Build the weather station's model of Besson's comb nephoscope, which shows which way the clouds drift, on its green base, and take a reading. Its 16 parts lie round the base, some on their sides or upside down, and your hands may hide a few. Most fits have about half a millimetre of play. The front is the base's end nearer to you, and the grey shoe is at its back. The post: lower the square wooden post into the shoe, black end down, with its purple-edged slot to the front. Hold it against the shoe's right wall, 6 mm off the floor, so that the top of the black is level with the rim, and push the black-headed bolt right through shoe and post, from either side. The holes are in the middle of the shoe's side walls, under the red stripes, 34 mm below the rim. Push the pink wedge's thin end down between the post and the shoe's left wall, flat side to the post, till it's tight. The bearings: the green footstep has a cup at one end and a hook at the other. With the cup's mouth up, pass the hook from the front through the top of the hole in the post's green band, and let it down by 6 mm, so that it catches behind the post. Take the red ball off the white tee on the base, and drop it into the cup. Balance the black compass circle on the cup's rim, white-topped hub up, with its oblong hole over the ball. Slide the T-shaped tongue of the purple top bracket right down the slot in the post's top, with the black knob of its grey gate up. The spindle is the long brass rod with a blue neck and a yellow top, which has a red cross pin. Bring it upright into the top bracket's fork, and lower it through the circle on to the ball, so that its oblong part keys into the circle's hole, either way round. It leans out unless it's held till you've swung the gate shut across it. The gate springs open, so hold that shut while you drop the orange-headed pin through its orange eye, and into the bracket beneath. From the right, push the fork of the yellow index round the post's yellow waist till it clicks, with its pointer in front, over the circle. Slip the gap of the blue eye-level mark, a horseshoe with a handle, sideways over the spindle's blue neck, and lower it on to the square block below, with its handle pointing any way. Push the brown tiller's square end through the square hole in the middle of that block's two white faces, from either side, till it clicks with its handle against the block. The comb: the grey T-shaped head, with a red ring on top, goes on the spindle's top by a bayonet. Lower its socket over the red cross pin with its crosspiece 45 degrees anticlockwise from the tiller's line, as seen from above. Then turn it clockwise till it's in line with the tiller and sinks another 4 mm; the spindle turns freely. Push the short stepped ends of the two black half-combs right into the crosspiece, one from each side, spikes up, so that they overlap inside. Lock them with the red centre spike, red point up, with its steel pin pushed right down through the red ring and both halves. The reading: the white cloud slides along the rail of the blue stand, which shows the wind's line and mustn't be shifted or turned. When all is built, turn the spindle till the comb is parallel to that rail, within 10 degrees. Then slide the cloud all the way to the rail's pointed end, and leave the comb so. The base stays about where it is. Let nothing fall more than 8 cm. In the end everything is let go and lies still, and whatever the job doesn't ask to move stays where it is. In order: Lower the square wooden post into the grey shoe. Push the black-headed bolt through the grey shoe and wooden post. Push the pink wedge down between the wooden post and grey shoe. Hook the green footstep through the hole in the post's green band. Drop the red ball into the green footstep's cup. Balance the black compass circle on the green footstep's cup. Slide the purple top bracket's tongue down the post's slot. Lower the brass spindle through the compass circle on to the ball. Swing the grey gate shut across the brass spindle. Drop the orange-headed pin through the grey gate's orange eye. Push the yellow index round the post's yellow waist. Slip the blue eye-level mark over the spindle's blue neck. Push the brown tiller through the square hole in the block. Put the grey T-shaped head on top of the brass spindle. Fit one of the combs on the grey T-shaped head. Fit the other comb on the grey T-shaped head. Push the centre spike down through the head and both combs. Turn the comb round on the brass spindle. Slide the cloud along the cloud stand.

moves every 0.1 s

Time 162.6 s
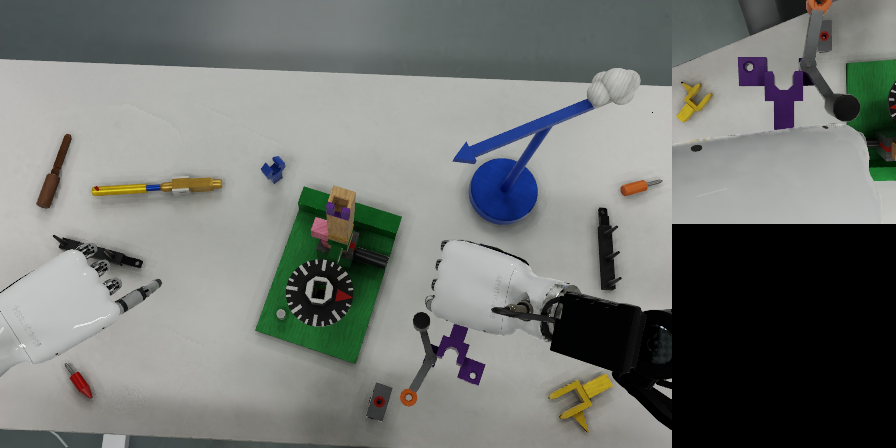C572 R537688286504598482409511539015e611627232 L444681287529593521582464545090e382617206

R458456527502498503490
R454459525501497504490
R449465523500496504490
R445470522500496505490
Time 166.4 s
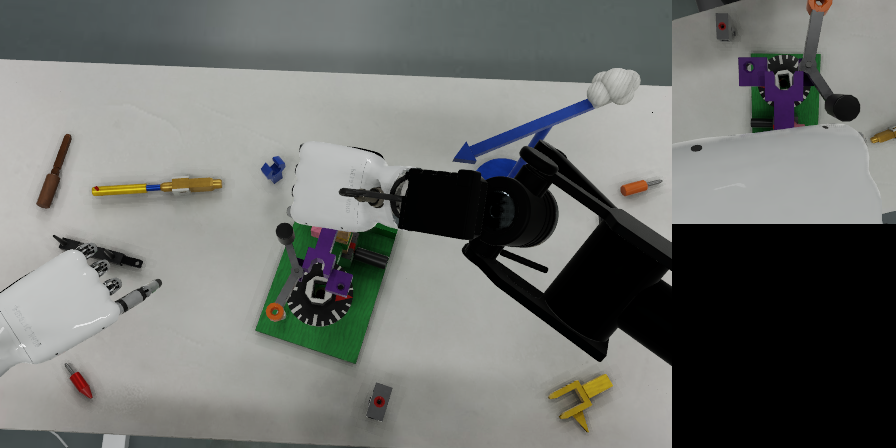C572 R500676308496598483405502532015e581623256 L444681287529593521582464545091e382617206

R500509500
R500507500
R500506500
R500505499
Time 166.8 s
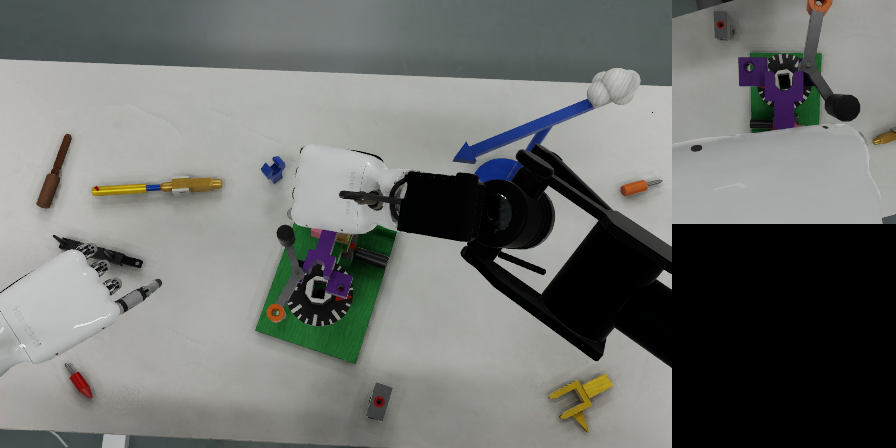C572 R500679308496598482405502532015e581624256 L444681287529593521582464545091e382617206

R500503499
R500502499
R500502500
R500502500
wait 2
R500501500500500500520
R500501500500500500520
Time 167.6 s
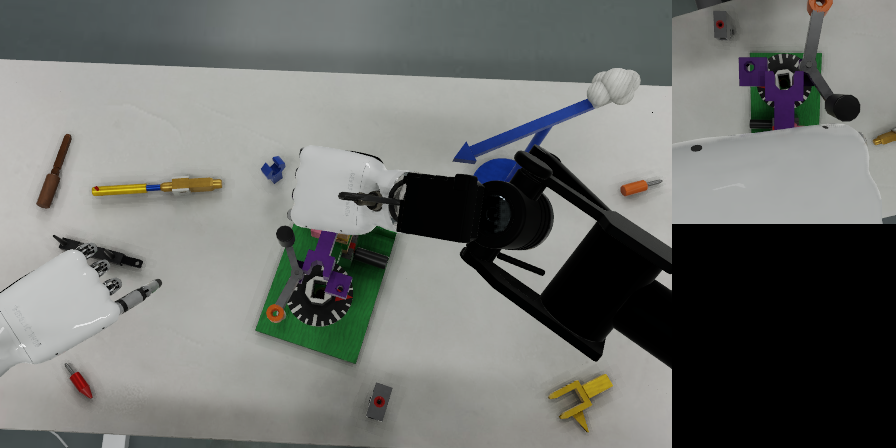C572 R500679308496598483405502532016e581624256 L444681287529593521582464545091e382617206

R500501500500500500509
R500500500500500500505
hold
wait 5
R501495501 L500500500500500500460
